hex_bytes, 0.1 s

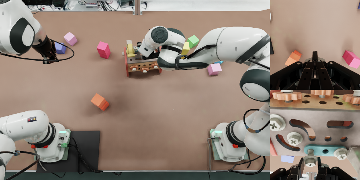R 69 850 618, -9 87 49, -98 0 -18, 32. L -395 699 417, 0 100 0, -1 0 100, 1. Camera 1040, 0 94 35, 100 0 0

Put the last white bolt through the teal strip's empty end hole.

800800800800800800FF9800800800800800800FFE
